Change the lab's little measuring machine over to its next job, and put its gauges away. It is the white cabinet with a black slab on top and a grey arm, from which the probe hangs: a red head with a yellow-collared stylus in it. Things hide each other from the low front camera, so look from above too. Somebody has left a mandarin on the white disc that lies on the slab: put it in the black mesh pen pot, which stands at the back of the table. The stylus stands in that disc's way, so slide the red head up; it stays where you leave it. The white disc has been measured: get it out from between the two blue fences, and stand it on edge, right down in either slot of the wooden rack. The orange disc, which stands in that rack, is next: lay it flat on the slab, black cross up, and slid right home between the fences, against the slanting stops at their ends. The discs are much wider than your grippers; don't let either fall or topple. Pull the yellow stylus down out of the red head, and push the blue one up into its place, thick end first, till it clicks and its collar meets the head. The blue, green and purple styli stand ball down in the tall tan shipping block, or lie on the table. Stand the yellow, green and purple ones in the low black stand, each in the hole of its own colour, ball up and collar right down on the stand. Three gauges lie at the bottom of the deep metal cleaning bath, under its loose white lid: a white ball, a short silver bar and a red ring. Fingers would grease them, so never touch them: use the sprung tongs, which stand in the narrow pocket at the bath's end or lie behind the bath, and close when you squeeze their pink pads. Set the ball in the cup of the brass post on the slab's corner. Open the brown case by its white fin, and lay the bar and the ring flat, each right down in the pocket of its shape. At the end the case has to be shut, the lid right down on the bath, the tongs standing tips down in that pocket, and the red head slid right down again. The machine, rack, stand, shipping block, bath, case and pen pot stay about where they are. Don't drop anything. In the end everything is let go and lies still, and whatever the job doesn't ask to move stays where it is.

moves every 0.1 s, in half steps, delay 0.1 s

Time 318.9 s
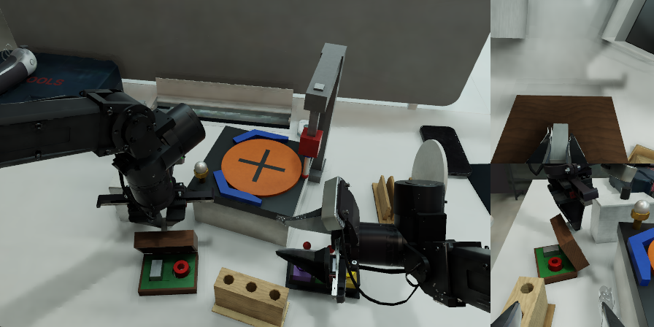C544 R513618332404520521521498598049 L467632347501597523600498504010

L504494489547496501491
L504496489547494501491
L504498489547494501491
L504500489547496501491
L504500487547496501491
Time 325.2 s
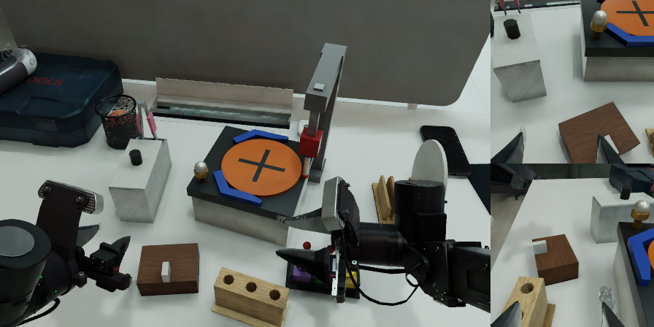C544 R513618332404520521521498598049 L454613330533546582593499463049

done
